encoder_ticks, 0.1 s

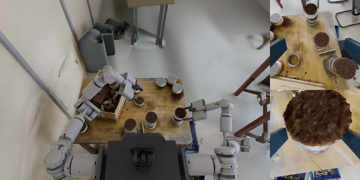R joints -70 50 94 -80 79 103 -82, 437 -374 142, 9 66 -75, 99 -13 0, 88. L joints -159 -100 136 -72 -70 91 30, 459 -8 405, -8 -62 -78, -99 13 -1, 94. Camera -121 28 1362, 55 0 -84, -1 -100 -1
1253,2619,3120,1142,2950,3217,1115,88,237,906,3598,1226,1246,3083,2384,94

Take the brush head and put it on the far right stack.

1252,2619,3119,1148,2949,3215,1109,84,237,906,3598,1226,1246,3083,2384,94
